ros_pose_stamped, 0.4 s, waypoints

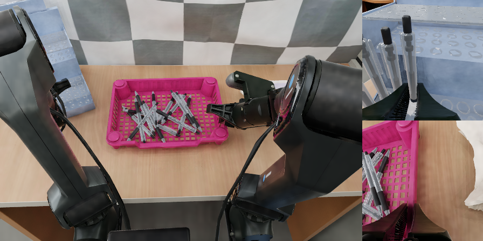R 239 -132 44, 50 34 -80, 4 -93 -37, 7. L 314 364 80, 76 53 -38, 58 -82 1, 9. Camera -192 1 581, 62 -3 -78, -2 -100 2
right_pose: {position: {x: 0.2395, y: -0.1318, z: 0.0437}, orientation: {x: -0.947, y: 0.032, z: -0.257, w: 0.188}}
right_gripper: {position: 0.0070}
left_pose: {position: {x: 0.3141, y: 0.3636, z: 0.0804}, orientation: {x: -0.792, y: -0.254, z: -0.530, w: 0.163}}
left_gripper: {position: 0.0092}

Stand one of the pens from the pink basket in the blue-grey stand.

right_pose: {position: {x: 0.2365, y: -0.1309, z: 0.0408}, orientation: {x: -0.949, y: 0.033, z: -0.248, w: 0.190}}
right_gripper: {position: 0.0011}
left_pose: {position: {x: 0.3108, y: 0.3604, z: 0.0746}, orientation: {x: -0.795, y: -0.259, z: -0.526, w: 0.156}}
left_gripper: {position: 0.0036}
